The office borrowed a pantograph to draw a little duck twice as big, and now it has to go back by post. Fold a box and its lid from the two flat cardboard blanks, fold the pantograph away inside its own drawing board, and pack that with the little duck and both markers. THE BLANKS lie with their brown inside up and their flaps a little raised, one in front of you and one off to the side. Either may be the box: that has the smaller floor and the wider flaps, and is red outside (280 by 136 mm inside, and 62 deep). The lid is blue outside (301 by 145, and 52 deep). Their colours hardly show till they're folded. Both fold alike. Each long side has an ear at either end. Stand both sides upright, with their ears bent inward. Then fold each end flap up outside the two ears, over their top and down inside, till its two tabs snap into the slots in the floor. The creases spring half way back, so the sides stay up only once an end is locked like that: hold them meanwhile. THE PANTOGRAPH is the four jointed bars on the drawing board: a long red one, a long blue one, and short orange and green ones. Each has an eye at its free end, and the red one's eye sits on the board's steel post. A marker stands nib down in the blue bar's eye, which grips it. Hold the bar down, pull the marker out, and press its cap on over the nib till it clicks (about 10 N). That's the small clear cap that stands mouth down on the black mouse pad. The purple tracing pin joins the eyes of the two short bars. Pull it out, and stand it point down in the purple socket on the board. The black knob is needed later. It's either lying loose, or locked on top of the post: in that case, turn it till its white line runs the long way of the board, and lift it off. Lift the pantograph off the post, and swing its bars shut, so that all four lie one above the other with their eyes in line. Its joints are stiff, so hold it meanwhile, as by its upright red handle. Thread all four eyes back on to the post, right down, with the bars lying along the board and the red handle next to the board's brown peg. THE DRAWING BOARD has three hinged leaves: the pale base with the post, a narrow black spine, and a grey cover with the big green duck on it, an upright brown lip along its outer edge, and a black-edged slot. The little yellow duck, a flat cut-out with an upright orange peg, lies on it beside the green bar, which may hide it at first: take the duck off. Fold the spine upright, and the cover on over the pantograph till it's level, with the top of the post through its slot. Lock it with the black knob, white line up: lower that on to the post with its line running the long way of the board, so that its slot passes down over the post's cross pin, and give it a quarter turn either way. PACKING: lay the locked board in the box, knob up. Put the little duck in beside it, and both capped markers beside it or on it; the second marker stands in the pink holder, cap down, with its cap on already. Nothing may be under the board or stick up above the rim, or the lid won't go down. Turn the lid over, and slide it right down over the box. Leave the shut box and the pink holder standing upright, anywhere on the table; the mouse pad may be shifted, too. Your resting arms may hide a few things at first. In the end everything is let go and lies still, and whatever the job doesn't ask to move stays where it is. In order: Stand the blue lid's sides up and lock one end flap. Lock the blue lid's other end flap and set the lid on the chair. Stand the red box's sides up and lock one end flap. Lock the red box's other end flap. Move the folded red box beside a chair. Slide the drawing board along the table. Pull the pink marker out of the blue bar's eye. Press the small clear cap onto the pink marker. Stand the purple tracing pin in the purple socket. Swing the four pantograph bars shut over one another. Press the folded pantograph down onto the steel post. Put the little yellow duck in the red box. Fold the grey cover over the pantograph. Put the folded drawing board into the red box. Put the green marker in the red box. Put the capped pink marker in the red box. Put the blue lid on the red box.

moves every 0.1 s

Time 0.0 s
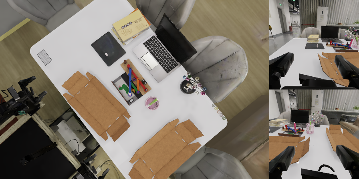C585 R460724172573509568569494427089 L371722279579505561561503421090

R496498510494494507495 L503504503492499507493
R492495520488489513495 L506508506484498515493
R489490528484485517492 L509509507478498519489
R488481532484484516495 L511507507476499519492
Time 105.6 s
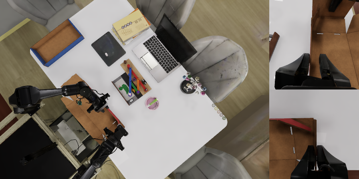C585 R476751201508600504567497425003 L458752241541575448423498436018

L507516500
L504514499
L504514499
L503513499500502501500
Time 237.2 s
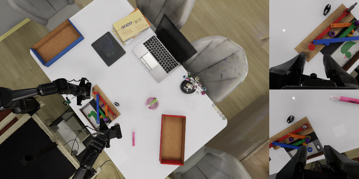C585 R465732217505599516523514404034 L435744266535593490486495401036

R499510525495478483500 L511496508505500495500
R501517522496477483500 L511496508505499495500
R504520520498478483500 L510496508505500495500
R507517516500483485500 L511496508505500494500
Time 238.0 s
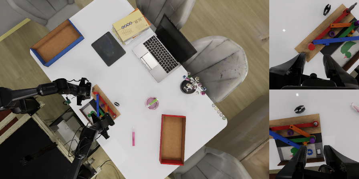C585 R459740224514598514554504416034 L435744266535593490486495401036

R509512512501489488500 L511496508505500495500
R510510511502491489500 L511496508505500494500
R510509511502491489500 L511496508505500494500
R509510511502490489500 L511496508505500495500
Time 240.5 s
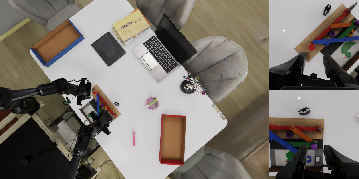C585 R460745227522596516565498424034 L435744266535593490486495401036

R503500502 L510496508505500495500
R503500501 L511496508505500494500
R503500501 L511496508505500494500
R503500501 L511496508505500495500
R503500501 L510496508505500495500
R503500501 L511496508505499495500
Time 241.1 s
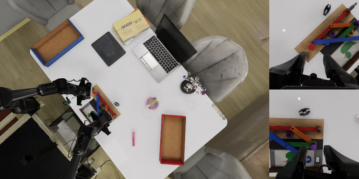C585 R460745227523596516565497424034 L435744266535593490486495401036

R502500501 L511496508505500495500
L511496508505500494500
L511496508505500494500
L511496508506500495500
L510496508505500495500
L511496508505500495500
L511496508505500494500
L511496508505500495500
L511496508505500495500
L511496508505500495500
L511496508505500495500
L511496508505500494500
L511496508505500494500
L510496508506500495500
L510496508505500495500
L511496508505500495500
L511496508505500495500
L511496508505500495500
L510496508505500495500
L516506509506500494500
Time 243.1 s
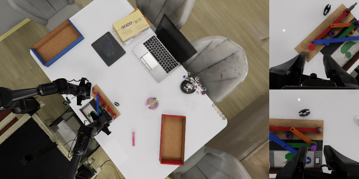C585 R461745227524596517566497425034 L435744266535593490486495401036

L521514509507499493500
L523519509507499493500
L520517508506499494500
L519514508506500494500
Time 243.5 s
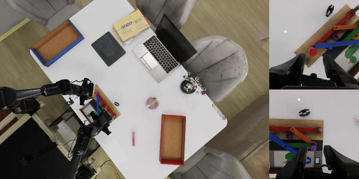C585 R461745227524596517566497425034 L438749267537593492486497401036

L519511508506500494500
L519511508507500493500
L518510507506500493500
L517507507506500494500
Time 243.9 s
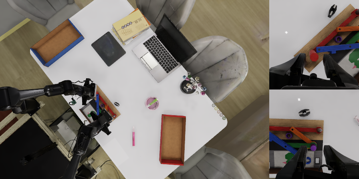C585 R461745227524596517566497425034 L440752267538592494487498401036

L515504507506501494500
L513501507505501495500
L513499507506501494464
L513499507505500494464
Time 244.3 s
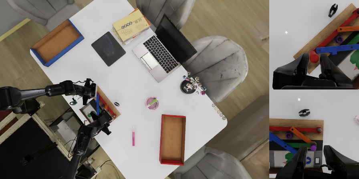C585 R461745227524596517566497425034 L441753267538592494487499401020

L513499507505500494478
L512499507505500495484
L512499507505500495484
L512499507505501494484
L514500509505501496490
L516501511504500497490
L517501513503500498490
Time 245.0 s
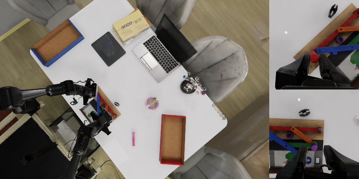C585 R461745227524596517566497425034 L442753267538592493486498401018

L515502514503500498490
L513502513503499497490
L511501511504499497490
L511501510504499496490
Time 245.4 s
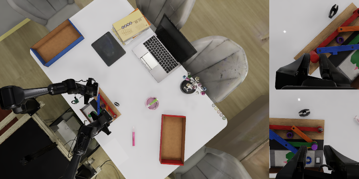C585 R461745227524596517566497425034 L442754268536593491485496401018

L511501510505499496490
L511501511505499496490
L511500511505499496490
L511500511505498496490
L511500511505498495490
L511501511505498495490
L511501511505498495490
L511500511505498495490
L511500511505499495490
L511500511505498495490
R501510499500501502500 L511501511505498496490
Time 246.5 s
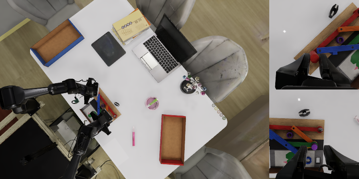C585 R461745227524596517566497425034 L442754268536593491485496401018

R501520498499502504500 L511501511505498496490
R499526497499503505500 L511500511505498495490
R499527497498504506500 L511500511505498495490
R498524497499504506500 L511500511505498495490
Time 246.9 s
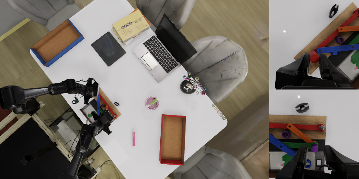C585 R460752226520597515565498424034 L442754268535593491485496401018

R498522498499505506500 L511500511505499495490
R498515498499504505500 L511500511505499495490
R499508499500503504500 L510500511505499496490
R500504499500502502466 L510500511505498496490
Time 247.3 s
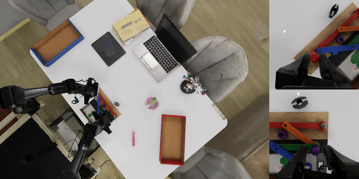C585 R459756226517598514563500422027 L442754268536593491485496401018

R500502499500502502466 L510500511504498495490
R500502499500502502480 L510500510504498495490
R500502498500502502483 L510500510505499495490
R500502498500501501483 L511500510505499495490
R500502498500501501484 L510500510504499496490
R508499500500501500490 L507503510505500497490
R516497502501501499490 L503506509506502499490
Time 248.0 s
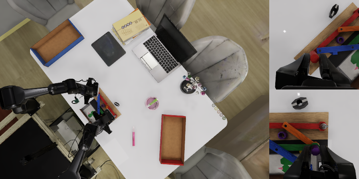C585 R460756226517597515563501422018 L442754268536593491486496401018

R523495504502500498490 L500508507506504501490
R529493506503500496490 L497510507506505503490
R527493506503501497490 L497510506506506502490
R524493507503501498490 L497510505505506502490
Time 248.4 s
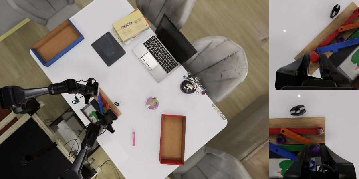C585 R464756228518597516563501423018 L442754268535593492487496401018

R521493507502501498490 L498510504505506502490
R520492507503501498490 L497510504505506502490
R519492508503502499490 L497509504505506502490
R518491508503502499490 L498509503505506502490
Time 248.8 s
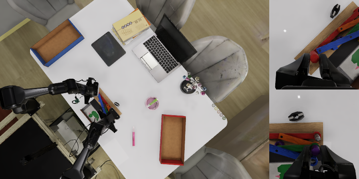C585 R468756229519597516564500423018 L442754268535593492487496401018

R515492507503502499490 L498509503505506502490
R512492506503501499490 L498509503505506502490
R506493502502502500490 L501507505505504500490
R502494500501502501490 L504505506505503499490
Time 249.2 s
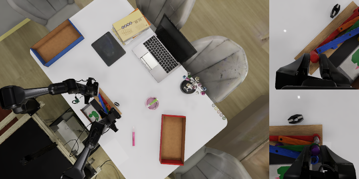C585 R469756229519597516564500423018 L442754268535593492486497401018

R500495499 L506504506504502498490
R498496497500502502490 L507503507504501497490
R496497496500502503490 L509502507504501496490
R494497495499502503490 L510501509504500495490
R492498494499502503490 L512499510504499494490
R492498494499502503490 L511499510504498495490
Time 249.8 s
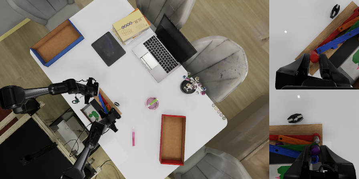C585 R469756229518597516563501422018 L443754269536593493485498401018

R493498494499502503490 L511499509503498495490
R495497495499502503490 L510500509503498495490
R495497495499502503490 L510500509503498495490
R495497495499502503490 L510500509503498495490
R495497496 L510500509503498495490
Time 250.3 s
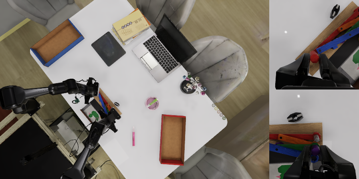C585 R468756229518597515562501422018 L443754269536593493485498401018

R495497496 L510500508503498495490
R496497496 L510500508503498495490
R496497496 L510500509503498496490
R496497496 L510500509503498496490
R495497496 L510500508503498496490
R495497496 L510500508503498496490
R496497497 L509500508503498496490
R497497497 L509500508503497496490
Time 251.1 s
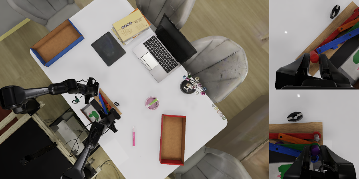C585 R468756228517597515562501422018 L443754269536593493484498401018

R497497497 L509500509503497496490
R497498498 L509500508503497496490
R498499498 L509500508502497496490
L509500508502497496490
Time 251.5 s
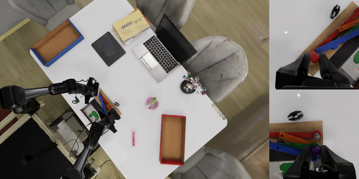C585 R467755228516598515561502421018 L443754269536593493484499401018

L509500508502497496490
L509500508502497496490
R500493500 L509500508502497496490
R501487501 L509500508502497496490
R501479502 L508500508501498499490
R502473503 L506501506500498502490
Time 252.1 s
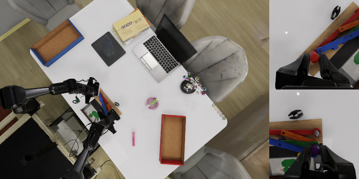C585 R466752227515598513561501421018 L444754269536593493484499401018

R510475494 L505499505499498504490
R517480486 L503498504498498505490
R527487479 L503492504498498503490
R532493473501500498490 L502486503
